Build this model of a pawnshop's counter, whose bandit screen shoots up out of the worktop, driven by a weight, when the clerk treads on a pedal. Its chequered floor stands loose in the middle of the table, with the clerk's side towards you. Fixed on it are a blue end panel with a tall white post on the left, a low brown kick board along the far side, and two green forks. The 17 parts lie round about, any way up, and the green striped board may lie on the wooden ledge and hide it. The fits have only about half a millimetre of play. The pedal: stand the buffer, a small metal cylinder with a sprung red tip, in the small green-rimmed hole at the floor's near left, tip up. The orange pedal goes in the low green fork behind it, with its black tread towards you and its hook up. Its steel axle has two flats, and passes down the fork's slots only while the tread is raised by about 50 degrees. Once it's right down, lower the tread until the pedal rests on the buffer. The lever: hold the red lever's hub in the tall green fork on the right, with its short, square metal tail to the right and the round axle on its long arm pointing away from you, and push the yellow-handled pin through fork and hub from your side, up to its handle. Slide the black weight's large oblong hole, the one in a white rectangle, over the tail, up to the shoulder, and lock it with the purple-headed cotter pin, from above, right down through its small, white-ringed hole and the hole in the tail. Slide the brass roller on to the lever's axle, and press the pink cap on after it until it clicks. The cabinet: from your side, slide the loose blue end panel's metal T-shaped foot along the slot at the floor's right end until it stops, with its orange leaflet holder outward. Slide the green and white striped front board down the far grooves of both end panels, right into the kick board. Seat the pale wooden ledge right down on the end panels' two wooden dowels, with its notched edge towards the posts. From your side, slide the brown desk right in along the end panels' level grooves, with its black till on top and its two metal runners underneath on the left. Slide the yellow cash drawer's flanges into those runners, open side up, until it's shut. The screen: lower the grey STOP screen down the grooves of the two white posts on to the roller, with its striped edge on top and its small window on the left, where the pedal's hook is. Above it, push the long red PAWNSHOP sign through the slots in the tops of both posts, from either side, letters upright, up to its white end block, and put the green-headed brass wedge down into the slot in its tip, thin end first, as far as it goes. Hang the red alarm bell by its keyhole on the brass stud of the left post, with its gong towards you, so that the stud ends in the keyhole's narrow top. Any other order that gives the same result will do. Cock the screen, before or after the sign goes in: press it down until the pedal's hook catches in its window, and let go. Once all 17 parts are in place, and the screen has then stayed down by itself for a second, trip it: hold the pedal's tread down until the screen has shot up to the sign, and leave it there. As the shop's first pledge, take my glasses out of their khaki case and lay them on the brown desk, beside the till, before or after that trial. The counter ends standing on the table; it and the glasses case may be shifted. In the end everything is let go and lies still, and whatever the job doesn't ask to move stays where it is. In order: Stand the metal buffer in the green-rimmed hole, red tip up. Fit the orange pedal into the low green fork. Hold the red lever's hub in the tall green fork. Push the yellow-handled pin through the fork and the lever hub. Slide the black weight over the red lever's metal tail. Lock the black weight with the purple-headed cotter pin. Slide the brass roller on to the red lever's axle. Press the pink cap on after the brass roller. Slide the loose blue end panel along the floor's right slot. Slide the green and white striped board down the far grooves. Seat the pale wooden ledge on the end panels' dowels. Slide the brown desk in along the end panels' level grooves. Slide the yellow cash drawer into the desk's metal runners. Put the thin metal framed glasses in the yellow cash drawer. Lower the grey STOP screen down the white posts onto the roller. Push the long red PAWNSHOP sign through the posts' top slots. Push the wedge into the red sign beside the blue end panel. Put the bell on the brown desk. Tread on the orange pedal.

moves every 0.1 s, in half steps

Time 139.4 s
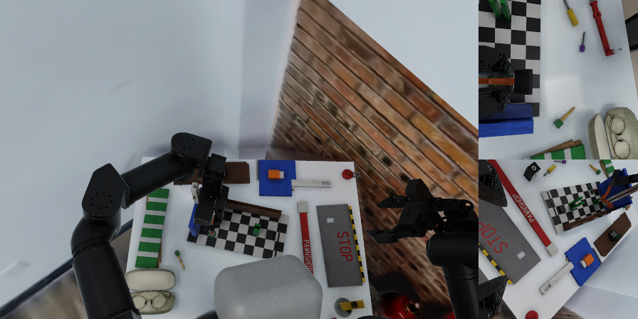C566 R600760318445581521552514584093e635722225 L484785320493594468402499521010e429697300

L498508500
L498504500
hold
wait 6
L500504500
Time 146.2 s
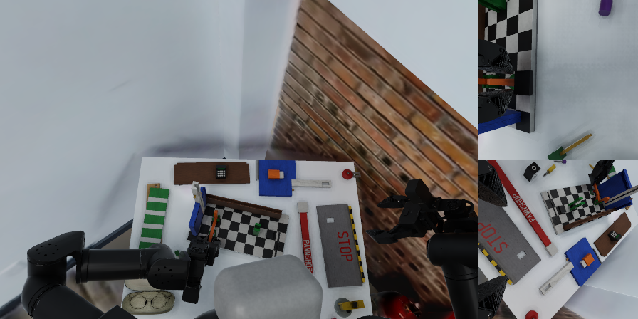C566 R600760318445581521552514584093e635722225 L482804312509589545402500521020e397712270

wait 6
L498488494
L497476488
L500462478500504498500
L504456470502510498500
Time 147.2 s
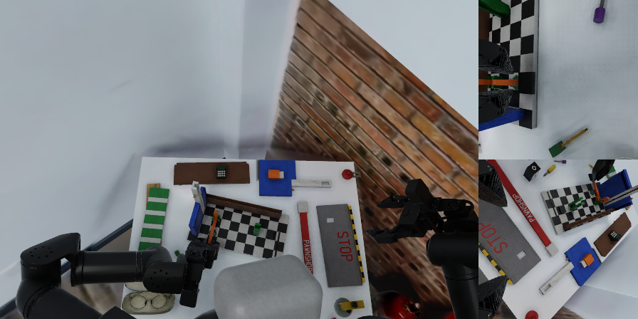C566 R600760318445581521552514584093e635722225 L482799308510589545403500522020e395710267

L509454461504520496500
L515458453506526494500
L516468449506532494500
L522478444506536494500
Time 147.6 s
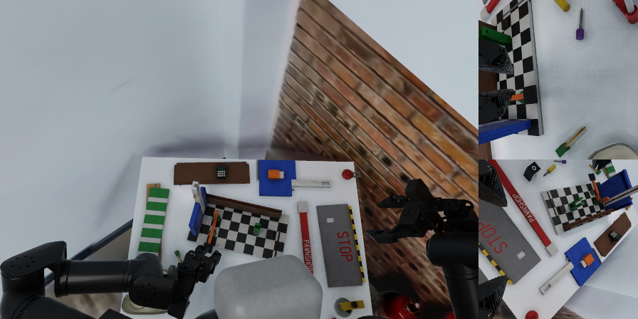C566 R600760318445581521552514584093e635722225 L485791299524586546409503542020e390705261

L522486444506536494507
L522490440506536494507
L520496440506536494505
L522500440506536494500
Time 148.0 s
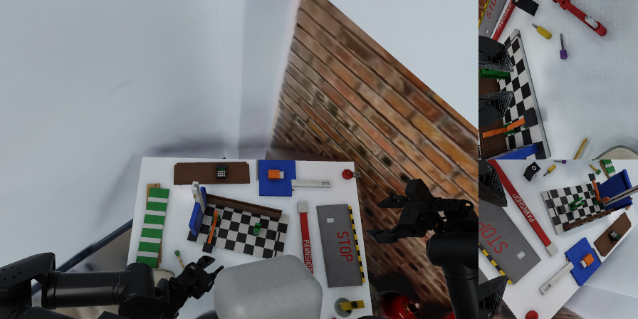C566 R600760318445581521552514584093e635722225 L491789288540582542424504565026e387702255

L522508440504536494500
L522512438504538494500
L520518440506538494500
L520522438504536494500
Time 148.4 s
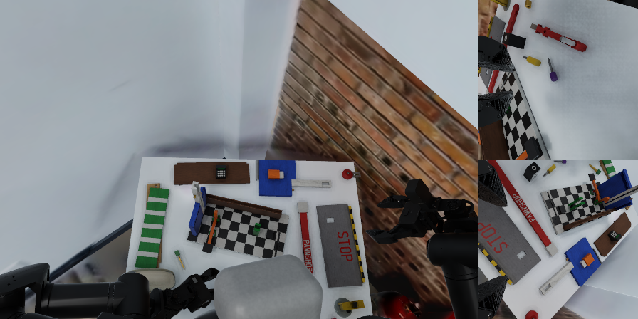C566 R600760318445581521552514584093e635722225 L496791277555577533445504583026e385701251

L518530439504536496500
L516534443504536496500
L516538445504536494500
L516536451504532494500e504520496
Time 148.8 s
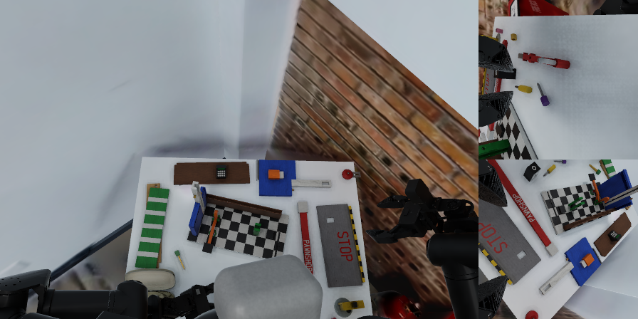C566 R600760318445581521552514584093e635722225 L500797266565573520468502595026e385703250

L509530463502520498500
L512524477502514498500
L515520481502516496500
L511522481500514498500
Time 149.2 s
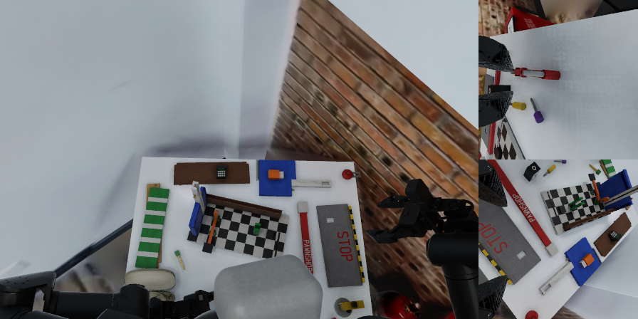C566 R600760318445581521552514584093e635722225 L502801262569571514480501598026e386706250

L509520485500510500500
L507512489502508498500
L507510491
L506514494500504500500
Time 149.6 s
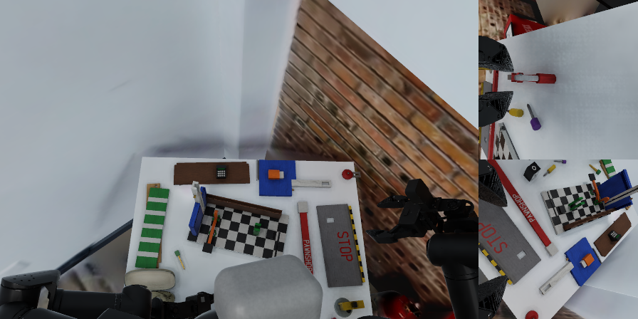C566 R600760318445581521552514584093e635722225 L504803260570571511484500599026e387708252

L508512493
L508512493500504500500
L510512493
L506508496
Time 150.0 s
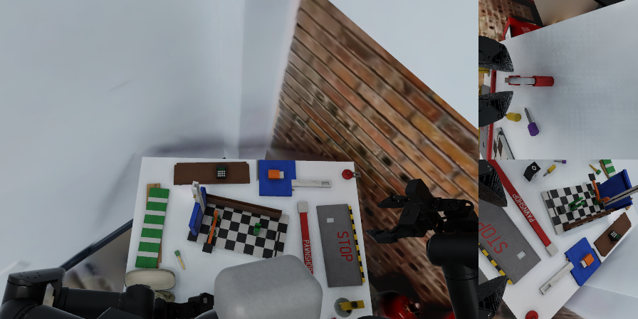C566 R600760318445581521552514584093e635722225 L505805259570570510486500599026e389710254

L502504498
hold
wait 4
L510512501500502500500
L520520501
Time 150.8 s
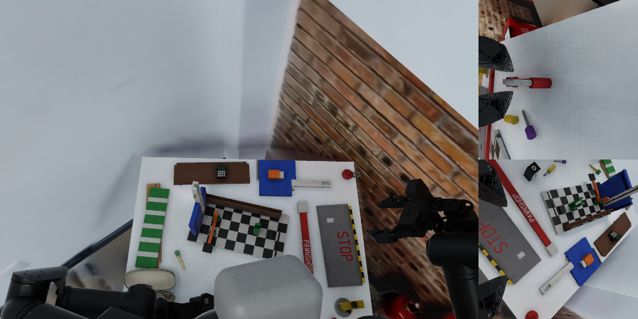C566 R600760318445581521552514584093e635722225 L507807259570571509487500599026e390712255

L516514503
L514512503500502500500
L512514505
L514514505
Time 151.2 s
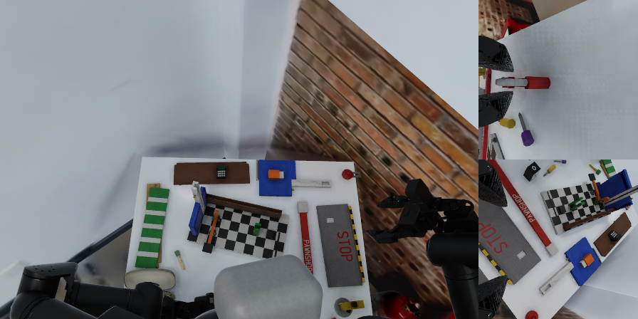C566 R600760318445581521552514584093e635722225 L510810259570570508488500599026e393715258

L512512503
L510510503
L504506504
L504506504
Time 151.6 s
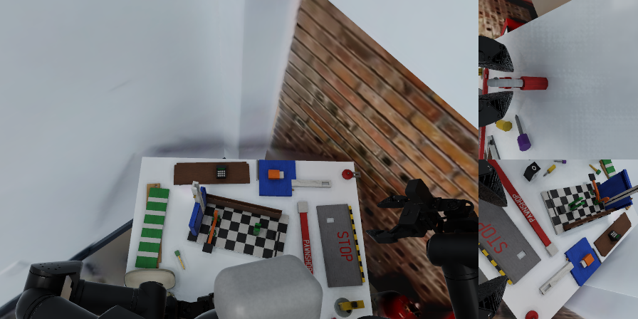C566 R600760318445581521552514584093e635722225 L511812259570571508488500599026e394717259

L508508503
L510510503
L506506504
L502502504
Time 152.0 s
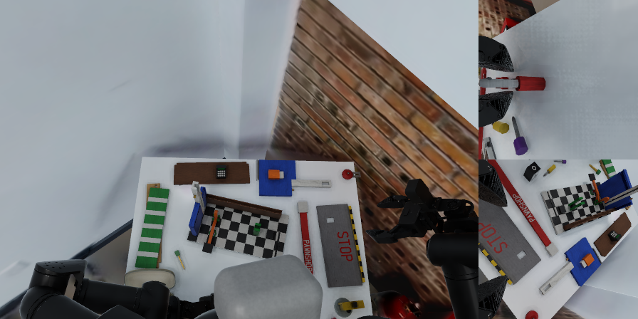C566 R600760318445581521552514584093e635722225 L512813259570571508488500599026e396719260

L500500504
hold
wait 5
L500498502500500500473
L500498500500500500473
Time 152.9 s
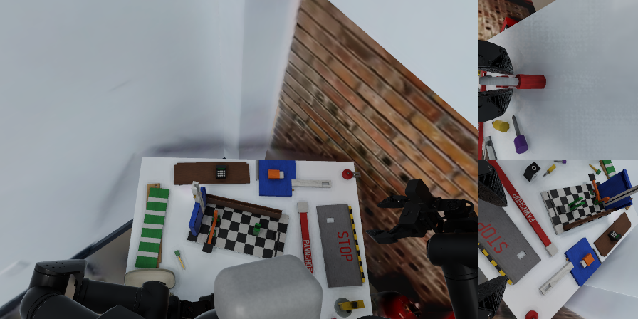C566 R600760318445581521552514584093e635722225 L512813259570571509488500599015e396719260

L500500500500500500481
L500500500500500500489
L500500500500500500488
L500500500500500500488
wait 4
R481498487497500508460 L500488500
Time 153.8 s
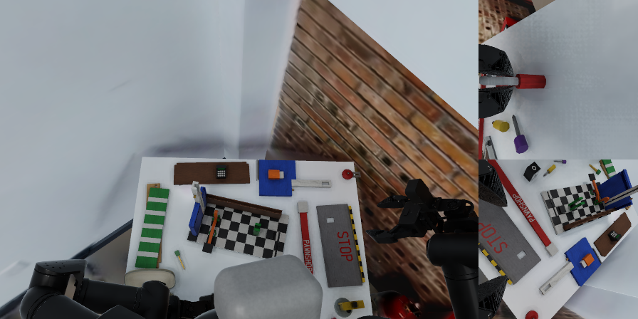C566 R599760318444580521552515584091e634723225 L512813259570571508488500599012e395718260

R460498477495502516460 L500478500
R443498466494502523460 L500464502496502498490
R437498461494502525460e482520471 L498456506494502498490
R452498469495502518469e490510475 L497464512496500498490
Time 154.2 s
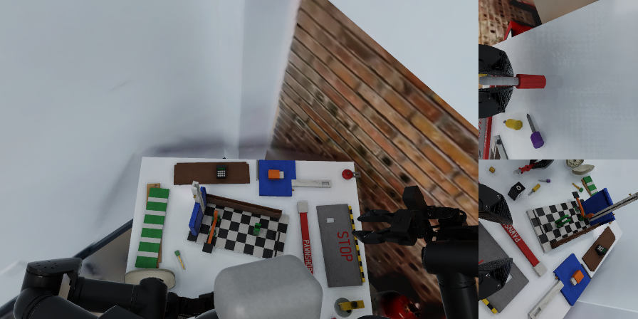C566 R590759312434573518550525583048e631727222 L512807259571570506489503599012e394715260

R456498469495502518479 L495462514492502495490
R445496466494504523490 L493456515485504493490
R441498464494502523500 L494454523487502493490
R441496464496502522500 L492454527485504491490
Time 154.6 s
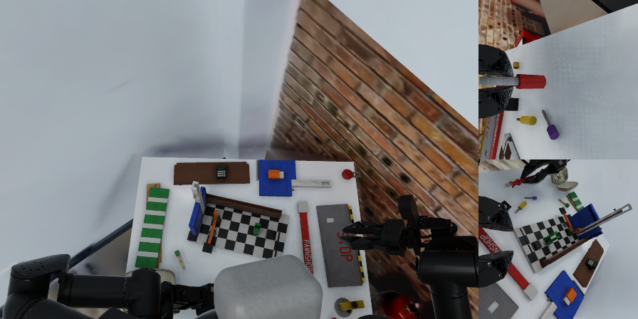C566 R578759305424562517547536581027e626732216 L512798261574567496492515599012e390709259

R439498460494504525500 L490454527479504489490
R443498464494502525500e471520466 L489462535483502491490
R443498464494502525500e471516466 L489462535483504491490
R443498462494504523500 L488458531479506491490
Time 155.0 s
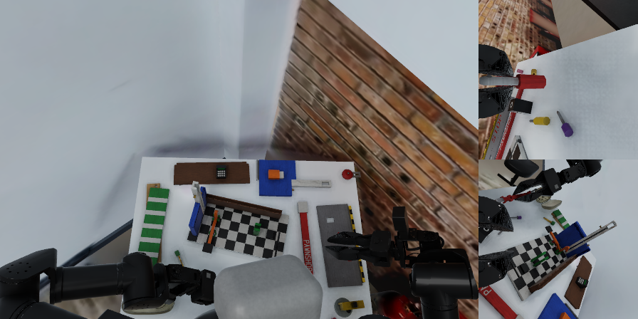C566 R566758297414549516541547578027e619737210 L510789265579559483498530595012e389705258

R443498462494502523500 L489460535481504491490
R441498464494502523500 L488462533481504491490
R437498461492502525500 L488460531479506489490
R441498462492502525500 L488462531481506491490
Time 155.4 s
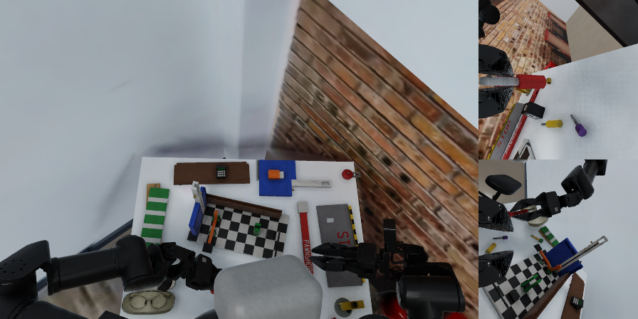C566 R554758290408535515534557575027e609741202 L508781270582550471505545589012e389702260

R441498462494502525500 L490460531481504491490
R437498461494502525500 L490458529479506489490
R441498462492502523500 L492462529481506491490
R450498472493502519500 L492468527483504493490
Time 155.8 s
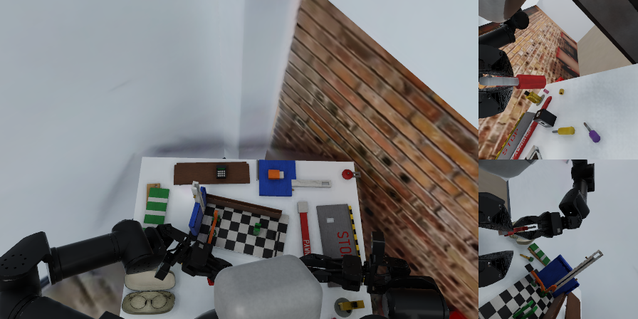C566 R544757284404522515526564572027e600743195 L506774274583540462511556582012e390701263

R456498479497502514500 L493470521483504493490
R463498483497502512500 L493476519488504495490
R471500484497500508500 L495480514490504495490
R479500489498500506500e503490486 L497484510492502497490
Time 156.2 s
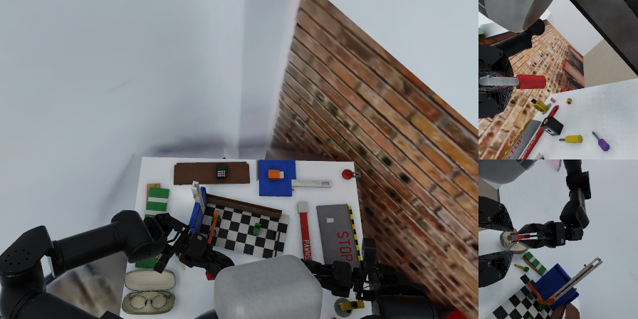C566 R537757280402514516522568570027e595743191 L505768278584532455516564575012e391701266

R481500493498500506500e509488489 L497488508494502498490
R485502493 L499488508494502496490
R486502495 L499488508494502496490
R486500495500500502500 L498490506494502498490
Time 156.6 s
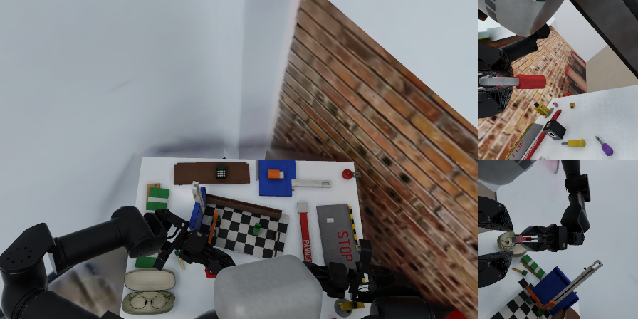C566 R534757280402512516520569570027e596742190 L504766279584528453518567572012e392702268

R486500495498500504500 L498488506496502498490
R486500495e510492493 L499488508496502496490e502508500
R490500499e516490495 L498492504e502508498
R496502496
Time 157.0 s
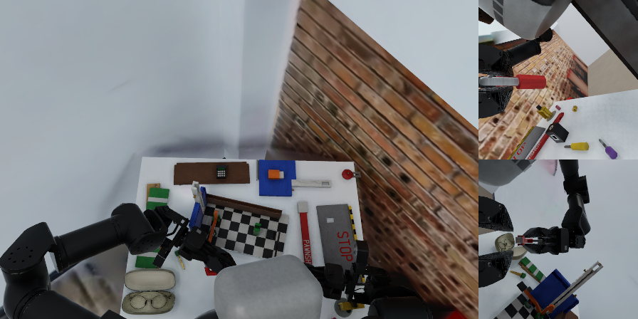C566 R532757279402511516519569569027e596741189 L504764280584525452520568571012e393702268

hold
hold
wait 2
R486502501
R474504502
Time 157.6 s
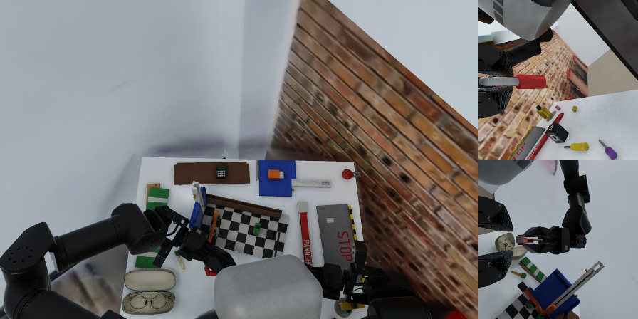C566 R530758279402511516519570569027e596741189 L504764280584525451520568570012e393702268

R480502501
R482500501
R480502503e508496499
R478500504502502500500e510496499
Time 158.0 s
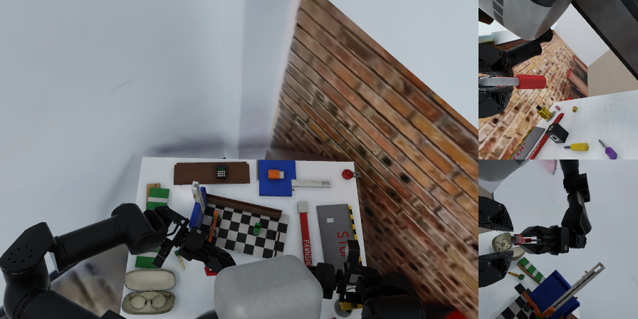C566 R526758280402511517520569569027e596741189 L504764280584525451520568570012e393702268

R484502499
R486502499
R486500501
R486500503
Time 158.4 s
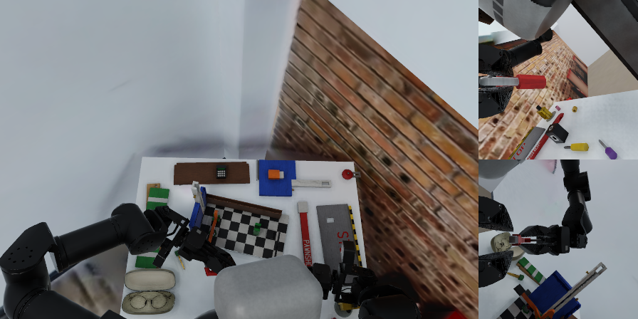C566 R524759280402511517520569569027e596741189 L504764280584525451520568570012e393702268

R486498503e511500507
R492498503e512498505
hold
hold
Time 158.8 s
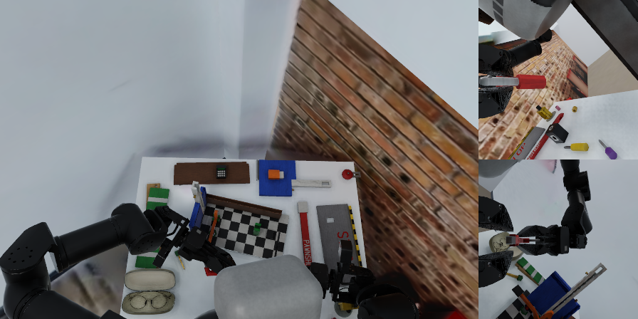C566 R522758280402511517520569569027e597741189 L504764280584525451520568570012e393702268

hold
R500500500500498500473
R500500500500500500473
R500500500500500500481
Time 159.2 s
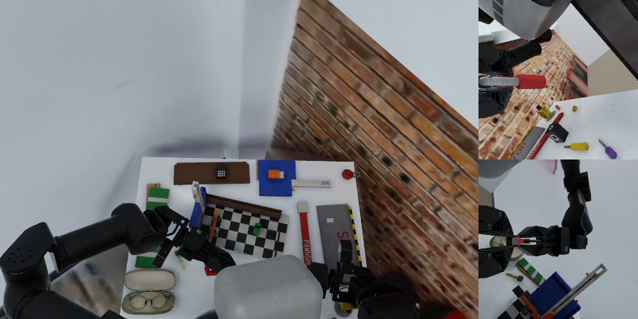C566 R522758280402511516519569570012e598741190 L504764280584526451520568570012e393702268

R500500502500500500489
R500500502500500500489
R500500502500500500489
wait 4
L500500500500500500516
L500500500500500500516
L500500500500500500514
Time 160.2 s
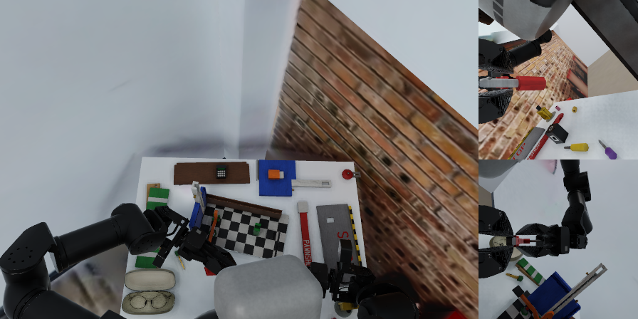C566 R522758280402511516519569569012e598741190 L504764280584525451520568570023e393702268

L500500502500500500506
hold
hold
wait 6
L490498507
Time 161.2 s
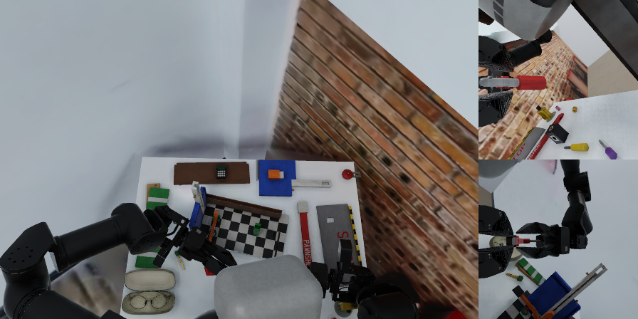C566 R522758280402511516519569569012e598741190 L504764280584525451521568570026e393702268

L479494512
L460490525502498504500
L446484534502496506500
L439478539507492508500
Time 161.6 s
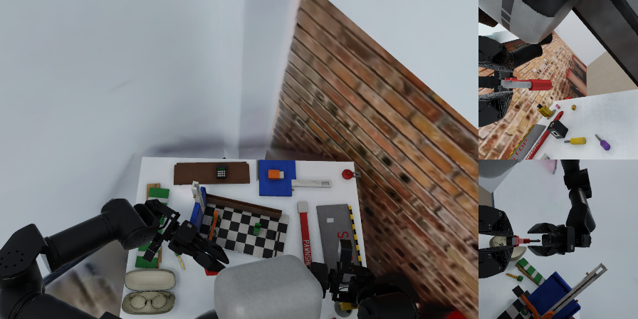C566 R522758280402511516519569569012e598741190 L496761285584527452518568571026e390699265

Re514494499 L437478537509490509500
Re514492499 L444478530509492509500
R500504496 L446476530511490511500
L442474530515488515500
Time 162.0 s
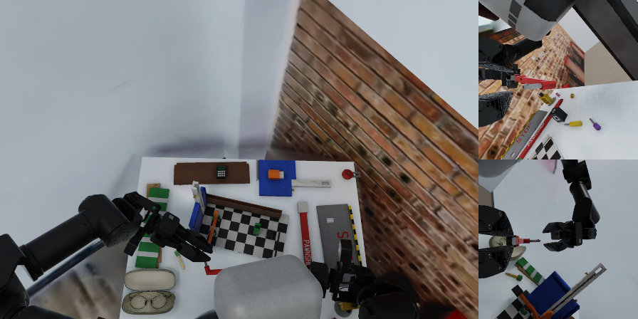C566 R522758280402511517520569570012e599740190 L484757291584537460508564576026e386693258

L440474530515486515500
R503498508496504500490 L440476530515486515500
R505496518490506499490 L436482533515486517500
R508492523490508499490 L438482533515486517500
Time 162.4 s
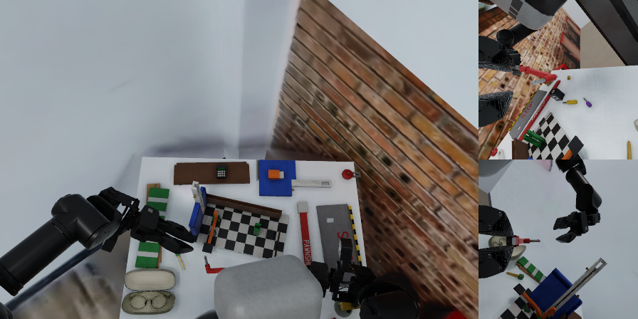C566 R522758282403512519522573565012e598742191 L472753297582550472494557582026e382688248

R510490531490510499490 L438486533515486517500
R511492537486512499490e492520529 L436490533515486517500
R511492539486512499490e496522532 L438492533515486515500
R515498541484512499490 L436498533515486515500
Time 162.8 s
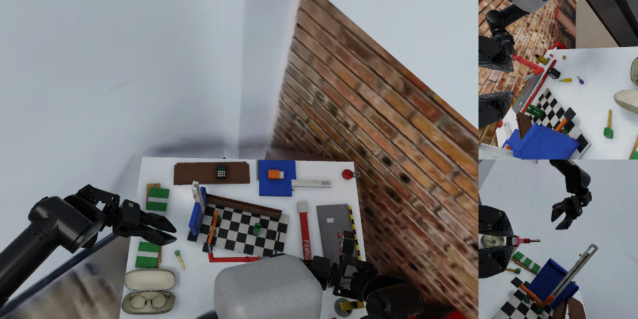C566 R524758288404516525527579555012e596746197 L460752304578561485480546586026e381686240

R515500545482514499490 L434502533515486517500
R513498547484514499490 L438502531513486517500
R513502547484514499490e479526546 L438506531513486515500
R513510547482516499490e481522547 L436512531515486517500
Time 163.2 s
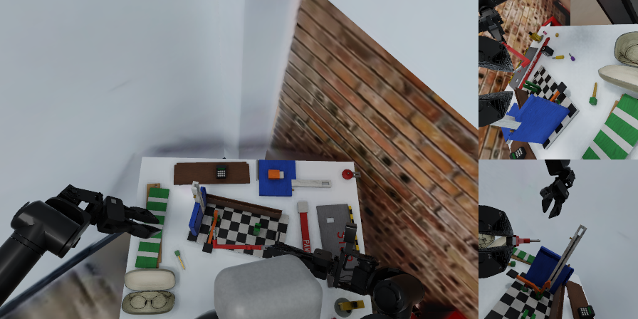C566 R526759296407521531533585541012e589752205 L447753310571570499467535588026e380684234

R517518541480514497490 L436516531513486517500
R513518543482514499490 L438516531513486515500
R515526545480516499490 L436520531515486515500
R510524533482512501490e521498512 L444520524511488513500e501484482
